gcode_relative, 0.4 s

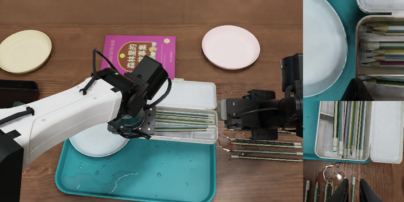R 316 -172 137, 35 47 -81, 91 2 41, 13. L 312 61 92, 23 1 -97, -6 -100 -3, 2. Camera 1 -14 729, 52 5 -85, 4 -100 -4

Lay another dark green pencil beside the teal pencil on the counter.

T1 G91 G1 X-9.6 Y44.4 Z-5.7 A-1.0 B-2.9 C0.4 S12.4
T2 G91 G1 X0.0 Y0.0 Z0.0 A0.0 B0.0 C0.0 S0.0
